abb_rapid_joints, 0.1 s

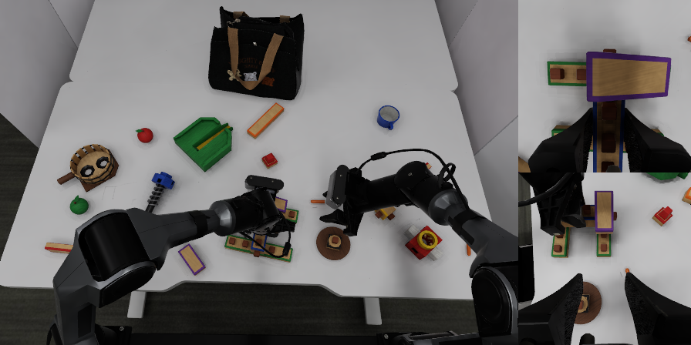R joints 3 93 -48 47 47 -107, 283 -153 111, 10 56 -82, 98 -17 0, 50. L joints -57 115 -76 15 46 -57, 259 -11 42, 18 -3 -98, -16 -99 0, 31. Camera -3 -9 848, 44 1 -90, 3 -100 0
T_ROB_R: MoveAbsJ [3.3,93.1,-47.6,47.0,46.7,-106.7], vmax, fine, tool0;
T_ROB_R: g_MoveTo 49.7;
T_ROB_L: MoveAbsJ [-56.8,115.4,-75.7,14.9,46.1,-56.6], vmax, fine, tool0;
T_ROB_L: g_MoveTo 31.2;

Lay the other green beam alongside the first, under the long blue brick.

T_ROB_R: g_MoveTo 49.8;
T_ROB_L: MoveAbsJ [-56.6,118.2,-74.0,14.2,46.4,-56.5], vmax, fine, tool0;
T_ROB_L: g_MoveTo 0.0;
